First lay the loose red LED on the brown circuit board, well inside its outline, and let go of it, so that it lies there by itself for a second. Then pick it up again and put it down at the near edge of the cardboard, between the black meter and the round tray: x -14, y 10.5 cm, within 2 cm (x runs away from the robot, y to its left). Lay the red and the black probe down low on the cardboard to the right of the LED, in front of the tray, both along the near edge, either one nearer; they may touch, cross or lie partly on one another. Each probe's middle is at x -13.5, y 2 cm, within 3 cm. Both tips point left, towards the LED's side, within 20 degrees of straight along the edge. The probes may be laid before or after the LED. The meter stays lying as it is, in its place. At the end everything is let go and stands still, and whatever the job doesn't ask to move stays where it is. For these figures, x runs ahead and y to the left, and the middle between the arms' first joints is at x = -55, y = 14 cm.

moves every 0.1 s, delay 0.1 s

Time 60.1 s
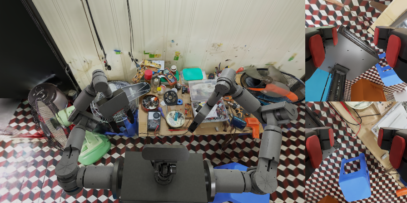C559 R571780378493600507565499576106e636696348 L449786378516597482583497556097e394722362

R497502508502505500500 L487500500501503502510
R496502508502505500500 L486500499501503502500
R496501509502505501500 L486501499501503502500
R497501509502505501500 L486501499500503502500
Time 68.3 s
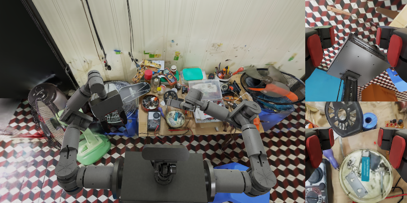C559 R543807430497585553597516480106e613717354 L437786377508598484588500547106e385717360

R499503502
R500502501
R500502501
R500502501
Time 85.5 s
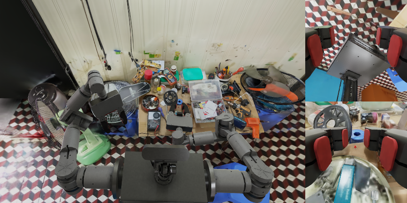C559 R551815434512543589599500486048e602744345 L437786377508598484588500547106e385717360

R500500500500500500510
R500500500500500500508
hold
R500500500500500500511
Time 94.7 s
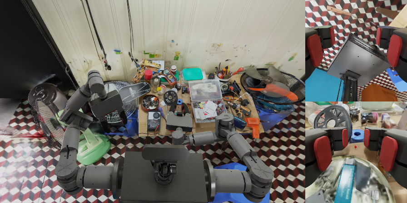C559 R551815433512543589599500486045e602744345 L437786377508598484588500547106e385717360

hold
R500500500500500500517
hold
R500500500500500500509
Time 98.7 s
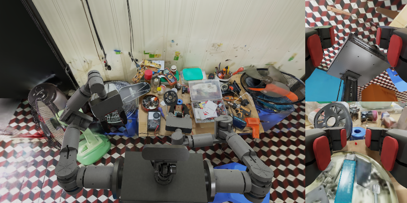C559 R550816432513543589599500486044e601748344 L437786377508598484588500547106e385717360

R500500500500500500510
hold
hold
R500500500500500500512
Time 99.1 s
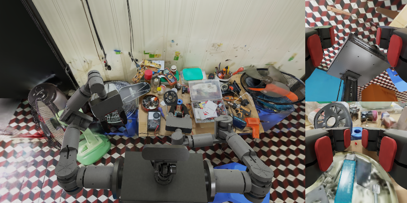C559 R550816432513543589599500486047e601748344 L437786377508598484588500547106e385717360

hold
hold
R500501500500500500514
hold
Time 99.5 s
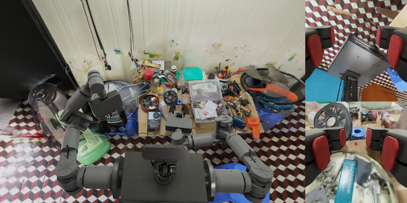C559 R550816432513543589599500486057e601748344 L437786377508598484588500547106e385717360

hold
R500500500500500500512
R500500500500500500507
hold
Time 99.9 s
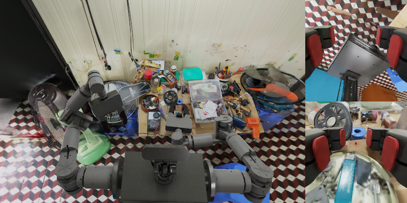C559 R550816432513543589599500486051e601748343 L437786377508598484588500547106e385717360

R500500500500500500510
R500500500500500500511
hold
R500500500500500500506
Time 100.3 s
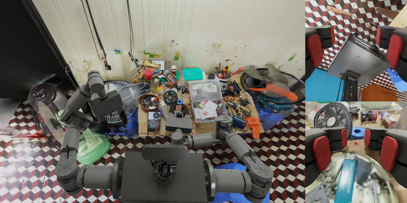C559 R550816432513543589599500486045e601748343 L437786377508598484588500547106e385717360

R500500500500500500517
hold
R500500500500500500505
R500500500500500500517
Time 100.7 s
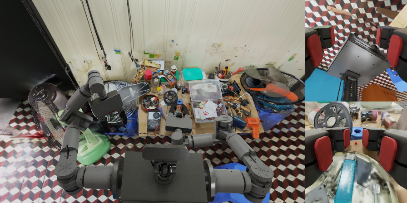C559 R550816432513543589599500486049e601748343 L437786377508598484588500547106e385717360

hold
R500500500500500500506
R500500500500500500517
hold
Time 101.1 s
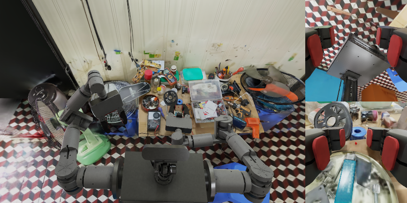C559 R550816432513543589599500486057e601748343 L437786377508598484588500547106e385717360

hold
R500500500500500500511
hold
hold
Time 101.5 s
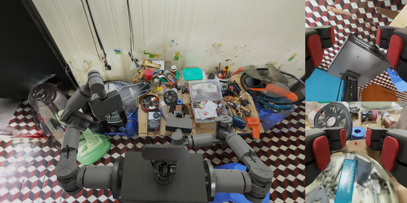C559 R550816432513543589599500486046e601748343 L437786377508598484588500547106e385717360

R500500500500500500513
hold
hold
R500500500500500500514
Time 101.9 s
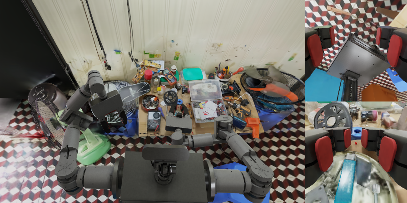C559 R550816432513543589599500486046e601748343 L437786377508598484588500547106e385717360

hold
hold
R500500500500500500513
R500500500500500500509
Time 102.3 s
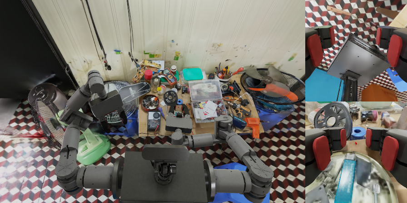C559 R550816432513543589599500486057e601748343 L437786377508598484588500547106e385717360

hold
R500500500500500500512
R500500500500500500508
hold
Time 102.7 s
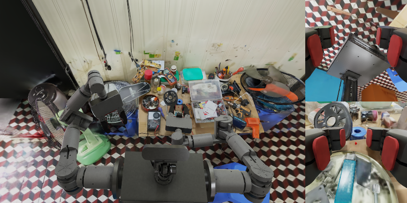C559 R550816432513543589599500486051e601748343 L437786377508598484588500547106e385717360

R500500500500500500510
R500500500500500500511
hold
R500500500500500500509
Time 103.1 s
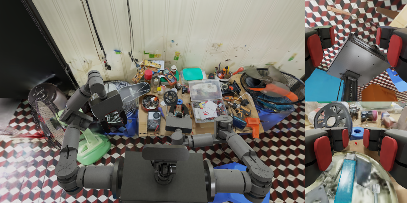C559 R550816432513543589599500486047e601748343 L437786377508598484588500547106e385717360

R500500500500500500512
hold
R500500500500500500509
R500500500500500500511
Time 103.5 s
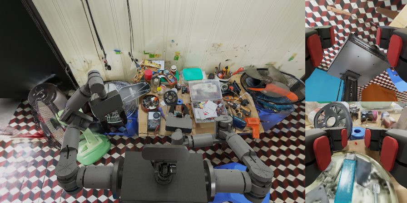C559 R550816432513543589599500486055e601748343 L437786377508598484588500547106e385717360

hold
R500500500500500500509
R500500500500500500511
hold
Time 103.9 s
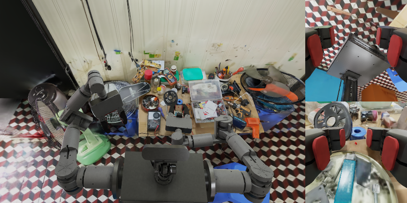C559 R550816432513543589599500486060e601748343 L437786377508598484588500547106e385717360

R500500500500500500511
R500500500500500500511
hold
R500500500500500500506
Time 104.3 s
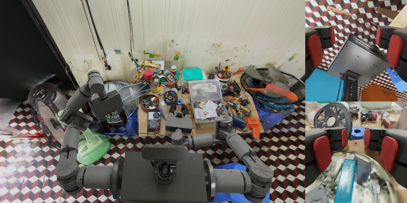C559 R550816432513543589599500486044e601748343 L437786377508598484588500547106e385717360

R500500500500500500517
R500500501500501500491
R500501502500503500500
R500502501500503500521
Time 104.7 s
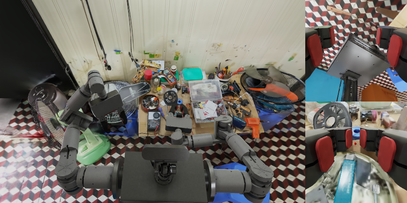C559 R550816432514543589599500485040e600748343 L437786377508598484588500547106e385717360

R499501501500503500500
R500501502500502500508
R500502502500501500512e502509495
R500502502e503510495
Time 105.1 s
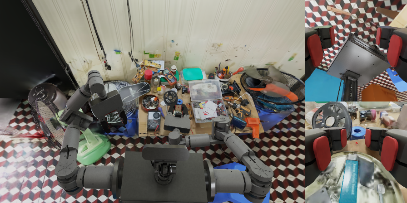C559 R550817432517543589598500481046e597749342 L437786377508598484588500547106e385717360

R501502501500500500508
R501501501500500500511
R501502502
R501502502500500500506
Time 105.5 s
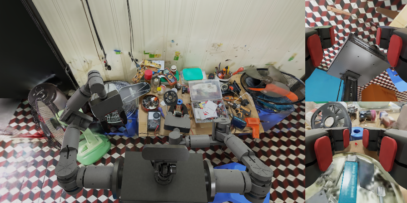C559 R550817433517542589598500481041e598751341 L437786377508598484588500547106e385717360

R500501501500500500515
R500501501e502507496
R501501502500500500508e502508495
R501501502500500500511
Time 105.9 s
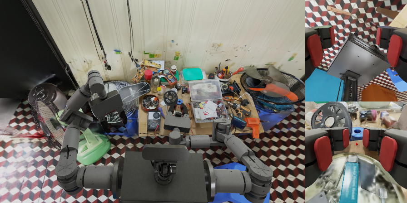C559 R550817434517542589598500482042e598752340 L437786377508598484588500547106e385717360

hold
R501502501500501500508
R501502502500501500507
R501502502
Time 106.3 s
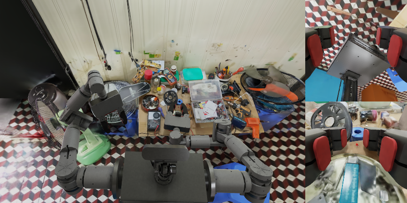C559 R550818435517542589598500482044e598753340 L437786377508598484588500547106e385717360

R501502501500500500511e502506496
R500502501e502507495
R501502501
R501502501500501500505
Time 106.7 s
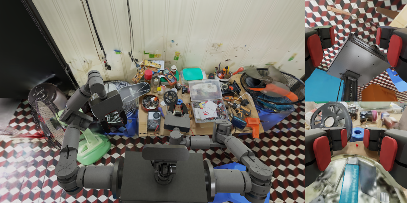C559 R550818435517542589598499482049e599755339 L437786377508598484588500547106e385717360

R500502501
R501502500499500501506
hold
hold
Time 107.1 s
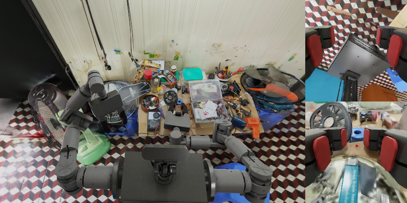C559 R551818436517542589598499482045e599755339 L437786377508598484588500547106e385717360

R500502500500501500505
hold
hold
R501501499500500501506
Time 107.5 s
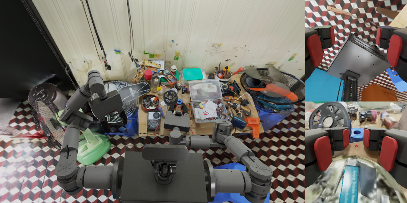C559 R550818436517542589598499481045e599755338 L437786377508598484588500547106e385717360

hold
hold
hold
R500502500499501500506
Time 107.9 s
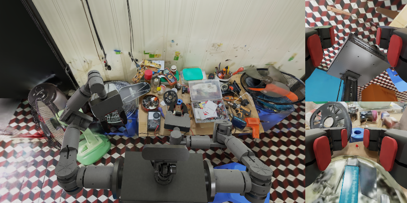C559 R550818436516542589598500482048e599755339 L437786377508598484588500547106e385717360

hold
R500501500500500500506
R501501499500500500506
R500500500
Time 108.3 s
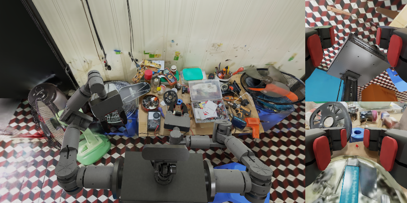C559 R550818436517542589598499482046e599755339 L437786377508598484588500547106e385717360

hold
R501500499500500500507
R500499499
R500499500500500500507
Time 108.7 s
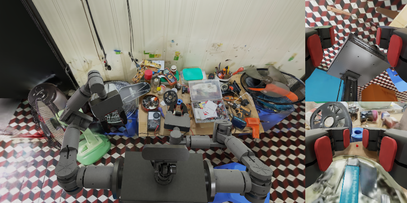C559 R550818436516542589598500482045e599755339 L437786377508598484588500547106e385717360

hold
hold
R501500500500501500511
hold
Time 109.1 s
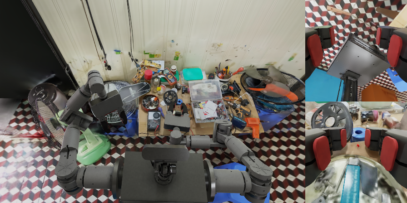C559 R550818436516542589598499482050e599755339 L437786377508598484588500547106e385717360

hold
R500500500500500500514
hold
hold
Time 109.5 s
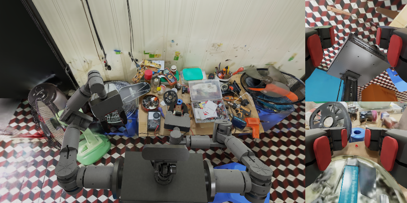C559 R550818436517542589598499482041e599755339 L437786377508598484588500547106e385717360

R500500500500500500509
hold
hold
R500500500500500500515
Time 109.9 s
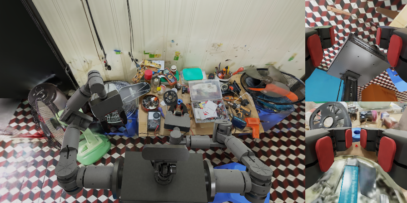C559 R550818436517542589598499482041e599755339 L437786377508598484588500547106e385717360

hold
hold
R500500500500500500513
hold
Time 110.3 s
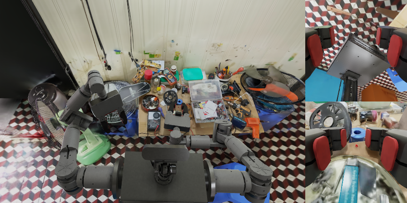C559 R550818436517542589598499482052e599755339 L437786377508598484588500547106e385717360

hold
R500500500500500500511
hold
hold
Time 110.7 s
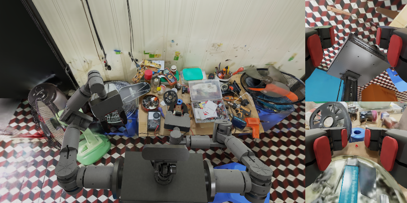C559 R550818436517542589598499482041e599755339 L437786377508598484588500547106e385717360

R500500500500500500511
hold
hold
R500500500500500500512
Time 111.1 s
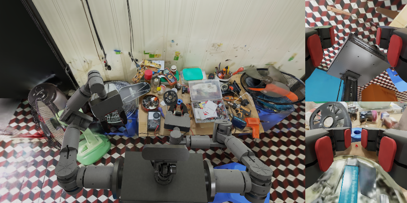C559 R550818436517542589598499482041e599755339 L437786377508598484588500547106e385717360

R500500500500500500509
hold
R500500500500500500508
R500500500500500500511
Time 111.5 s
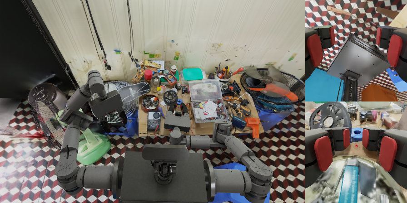C559 R550818436517542589598499482046e599755339 L437786377508598484588500547106e385717360

hold
R500500500500500500505
R500500500500500500517
hold
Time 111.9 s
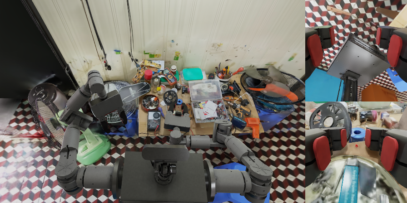C559 R550818436517542589598499482051e599755339 L437786377508598484588500547106e385717360

hold
R500500500500500500517
hold
hold
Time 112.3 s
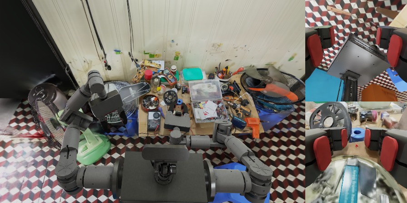C559 R550818436517542589598499482042e599755339 L437786377508598484588500547106e385717360

R500500500500500500511
R500500500500500500506
hold
R500500500500500500515
